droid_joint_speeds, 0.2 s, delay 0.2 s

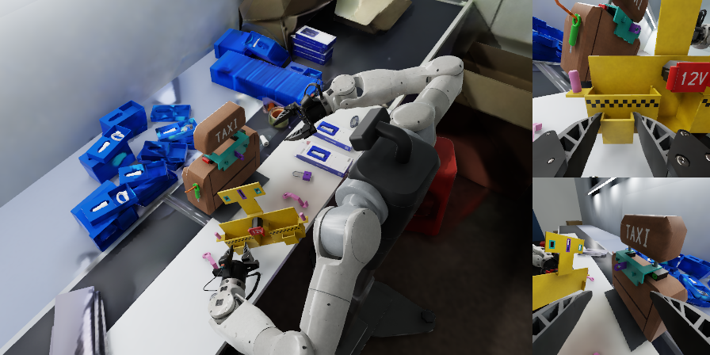R joints -19 3 3 -125 72 3 25, 385 -140 282, 48 81 -33, 86 -51 1, 82. L joints 123 -24 -85 -98 -63 -9 -48, 317 212 88, 47 -85 -24, -77 -53 37, 42. Camera -124 705 1227, 36 -53 -77, -83 -56 0

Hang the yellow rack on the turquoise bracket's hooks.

[0.00, 0.00, 0.00, 0.00, 0.00, 0.00, 0.00, 0.00, -0.11, -0.68, 0.49, -0.57, 0.95, 0.14, 1.64, 1.00]
